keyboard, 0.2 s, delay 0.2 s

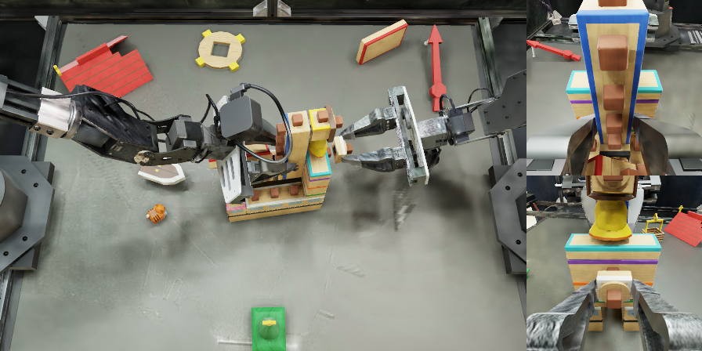R 126 706 339, -96 25 -13, -14 0 99, 31. L 37 700 325, 89 43 13, 14 1 -99, 31. Camera 839, 0 92 38, 100 0 0

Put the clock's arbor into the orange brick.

R> x31 L> x31
